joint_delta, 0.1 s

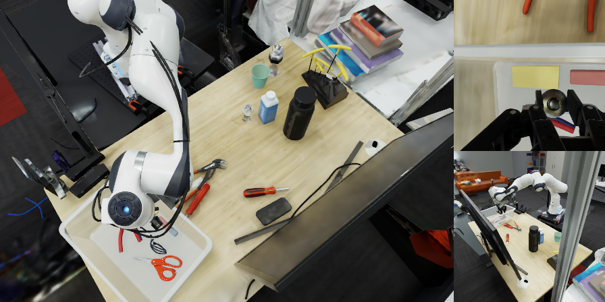R joints -1 60 -50 -77 39 102 36, 530 -382 96, -27 12 -96, 96 1 -27, 32. Camera 900 -415 1029, -31 34 -89, 75 67 0

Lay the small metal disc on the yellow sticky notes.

R526490495434509546485468
